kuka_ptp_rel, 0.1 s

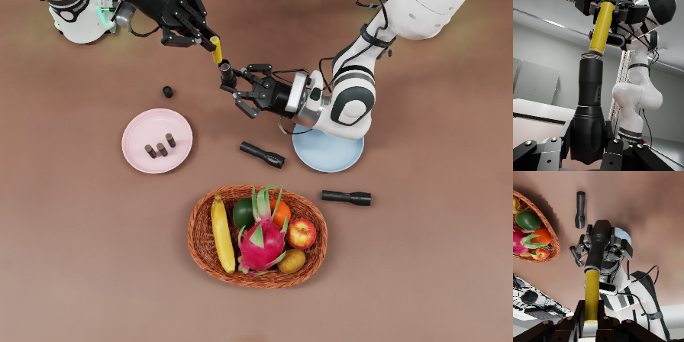R joints 76 -24 -25 -144 23 164 137, 354 -69 393, 21 68 -71, -96 29 0, 18. L joints -22 37 -16 -121 -112 91 148, 348 -47 245, -23 -93 30, -94 29 20, 38. Camera 856 33 1050, -33 -2 -94, 0 100 -2

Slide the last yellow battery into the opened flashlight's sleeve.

R: PTP_REL {A1 -0.30, A2 0.07, A3 0.30, A4 -0.01, A5 0.36, A6 -0.02, A7 -0.28}
R: GRIP(0.0)
L: GRIP(0.0)
